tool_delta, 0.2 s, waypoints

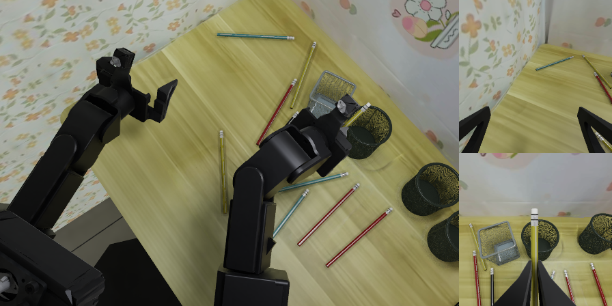R 195 726 311, 67 55 51, 60 0 -80, 7. L -150 757 442, 47 39 79, 86 0 -51, 99. Base. Camera 908, 0 94 35, 100 0 0

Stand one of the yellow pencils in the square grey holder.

R546466516502511499493 L500500500 B500500500
